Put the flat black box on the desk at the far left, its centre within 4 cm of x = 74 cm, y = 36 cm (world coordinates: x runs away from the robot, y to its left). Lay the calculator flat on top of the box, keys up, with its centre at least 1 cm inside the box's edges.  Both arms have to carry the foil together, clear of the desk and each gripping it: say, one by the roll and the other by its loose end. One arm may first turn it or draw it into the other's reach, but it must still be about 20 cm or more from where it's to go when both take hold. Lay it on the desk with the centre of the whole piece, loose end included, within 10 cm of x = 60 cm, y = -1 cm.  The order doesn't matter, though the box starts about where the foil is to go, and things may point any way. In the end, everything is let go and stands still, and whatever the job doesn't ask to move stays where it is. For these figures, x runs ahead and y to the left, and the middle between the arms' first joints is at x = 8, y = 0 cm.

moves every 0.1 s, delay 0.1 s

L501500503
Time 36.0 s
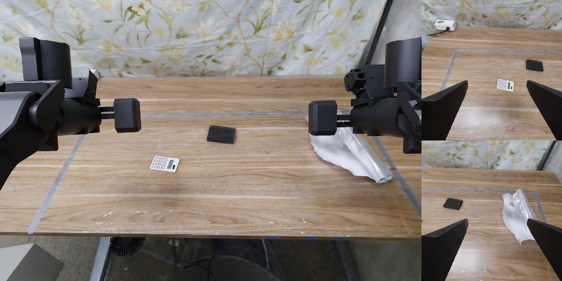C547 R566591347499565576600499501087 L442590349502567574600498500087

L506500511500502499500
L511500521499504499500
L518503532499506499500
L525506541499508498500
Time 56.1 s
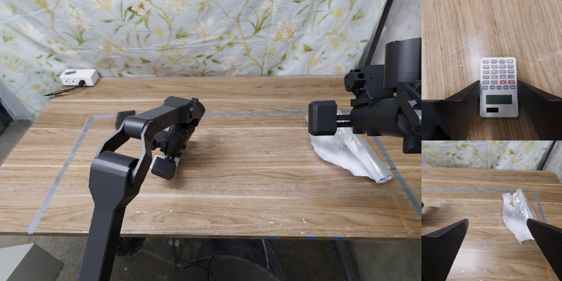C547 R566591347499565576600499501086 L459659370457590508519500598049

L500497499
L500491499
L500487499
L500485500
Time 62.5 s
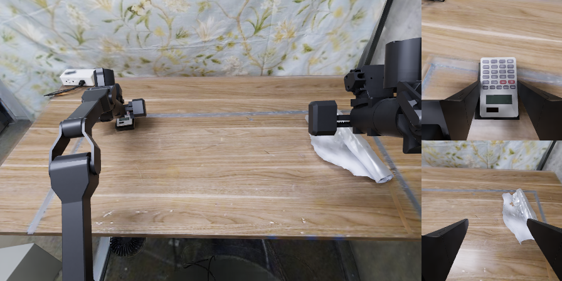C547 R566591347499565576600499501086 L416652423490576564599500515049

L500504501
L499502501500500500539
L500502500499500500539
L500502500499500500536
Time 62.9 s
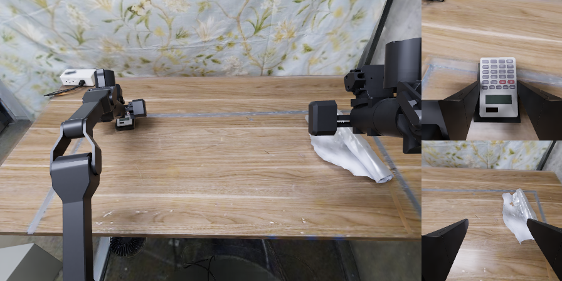C547 R566591347499565576600499501086 L416653423490576564599500515061

L500501500500500500515
hold
hold
hold
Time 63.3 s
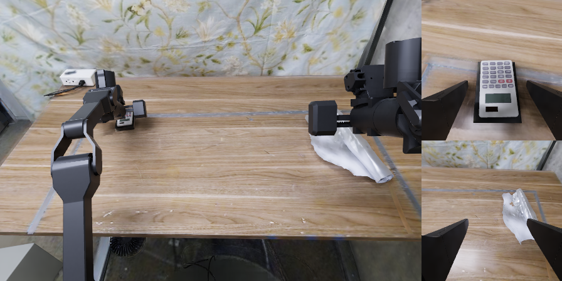C547 R566591347499565576600499501086 L416653423490576564599500515086

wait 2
L501496497
L501491494
L502488493
L501489494
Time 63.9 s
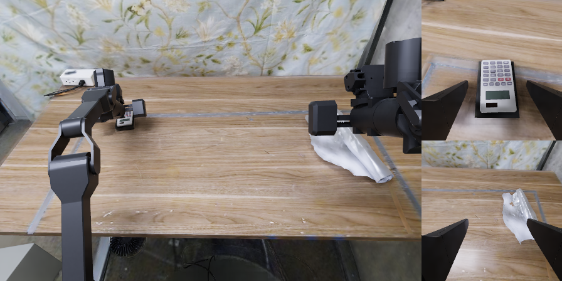C547 R566591347499565576600499501086 L416651422490576564599500515086

L500490494
L501490493
L501489493
L501489493
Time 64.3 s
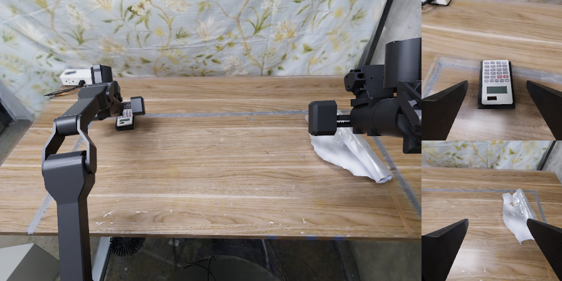C547 R566591347499565576600499501086 L417646419490576564599500515086

L501493496
hold
hold
hold
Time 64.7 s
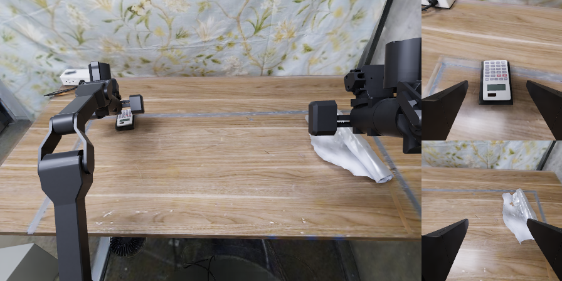C547 R566591347499565576600499501086 L417644418490576564599500515086

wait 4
R501500502
R504502507498500499500
R508504514496499498500
R513507522494499498500
R518510527492498497500
R523514532491498497500
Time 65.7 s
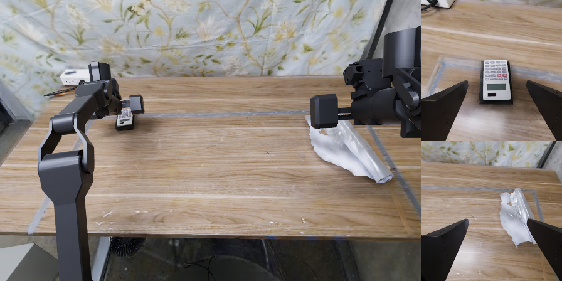C547 R570593353501570571600497502086 L417644418490576564599500515086

R528519535490498498500
R532524537489497499500
R537531536488497499500
R541536534489497500500
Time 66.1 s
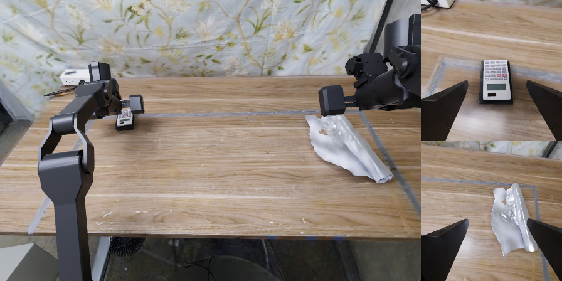C547 R581602367500580560600495506086 L417644418490576564599500515086

R544541531490497501500
R545544527490497502500
R544545522491497502500
R541546516492497503500
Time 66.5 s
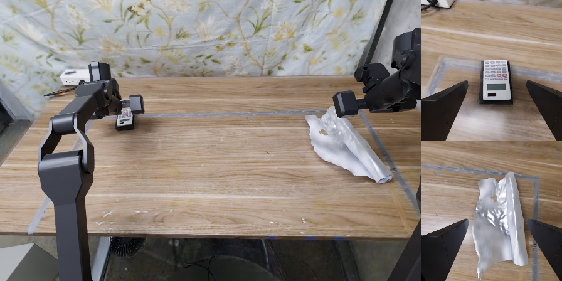C547 R599619379496588548599499511086 L417644418490576564599500515086

R538545510493497503500
R533540507494498504500
R527534504495498503500
R519525502497499503500
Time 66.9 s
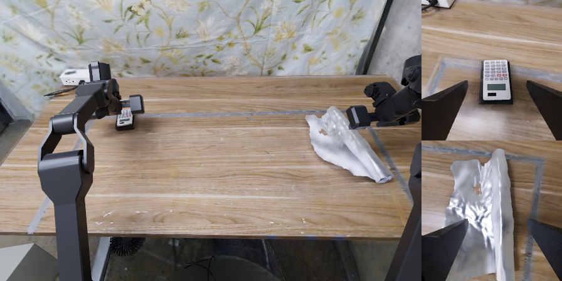C547 R613636383490592539599505513086 L417644418490576564599500515086

R511515501
R504506500
hold
hold
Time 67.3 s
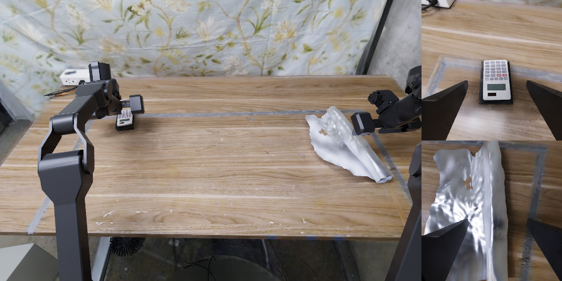C547 R617642383488592537599507514086 L417644418490576564599500515086

hold
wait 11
R500505501
R500510502
R499514502499499500496
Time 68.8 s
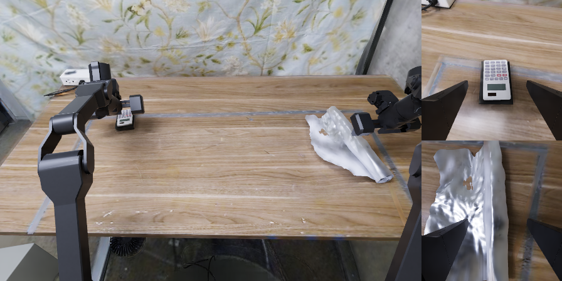C547 R617643383488592537599507514086 L417644418490576564599500515086

R500513502
R500510501
R500508501500500500496
R499508501500500500495
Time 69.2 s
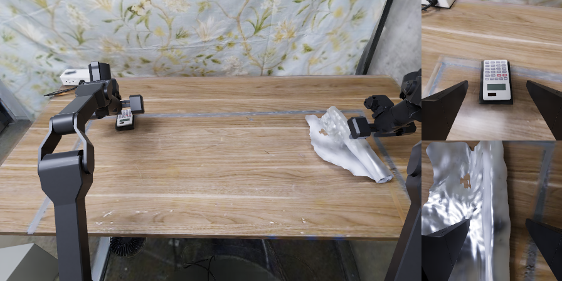C547 R617647384488592536599507515080 L417644418490576564599500515086

R500509501
R500507501
R500507500500500500493
R499507500
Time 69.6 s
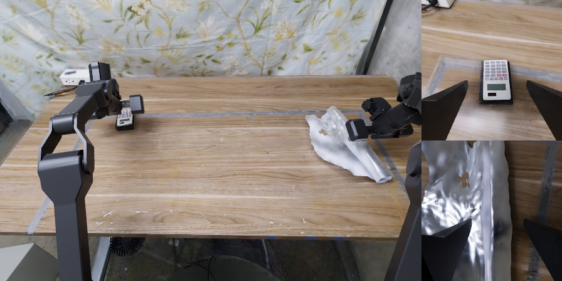C547 R617650384488592537599507515075 L417644418490576564599500515086

R499507501
R499506502
R500505501
R501506500
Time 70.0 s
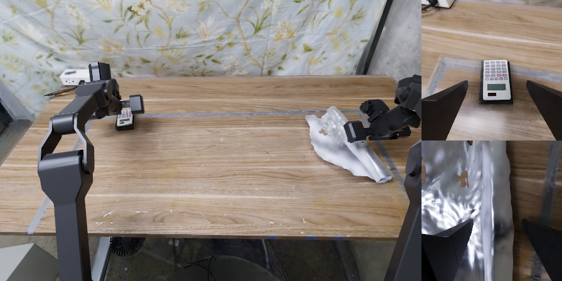C547 R616652385488592537599507515072 L417644418490576564599500515086

R500505500
R499506501
R500506501
R500505500
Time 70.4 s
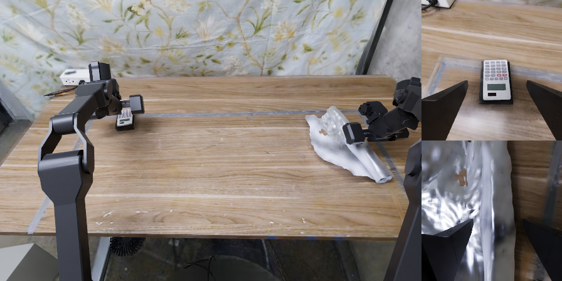C547 R616654385488592537599507515072 L417644418490576564599500515086

R500503500
R500503500
R500502500500500500495
R501501500500500500495
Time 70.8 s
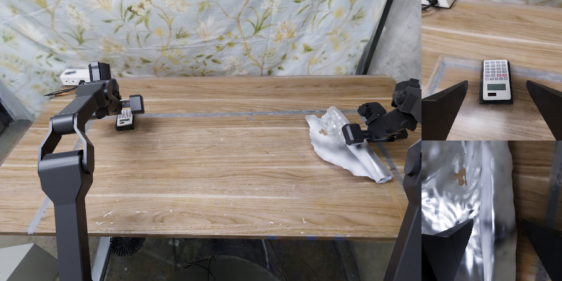C547 R616655385488592537599507515070 L417644418490576564599500515086

R500502500499500500492
R500501500499500500492
R500500499500501500492
R500501500500500500492
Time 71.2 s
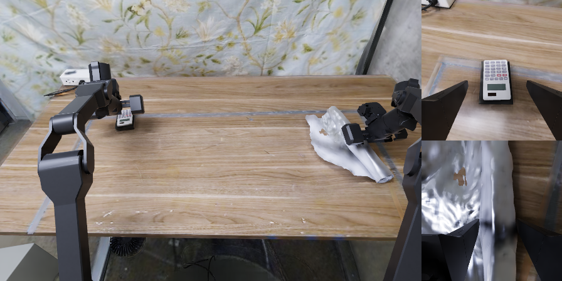C547 R616655385488592537599507515056 L417644418490576564599500515086

R500502499499500500492
R501500500500500500492
R500500500500500500492
R500501499500500500492
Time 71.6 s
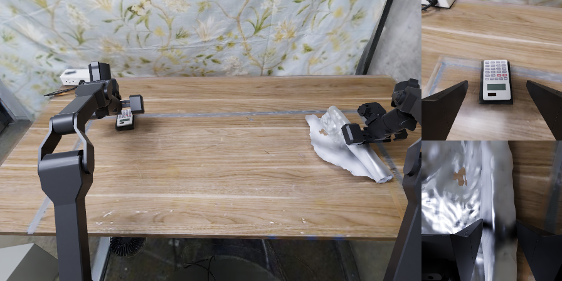C547 R616655385488592537599507515041 L417644418490576564599500515086

R501501500500500500492
R501502499500500500495
R500501500500500500492
R500500499499500500495
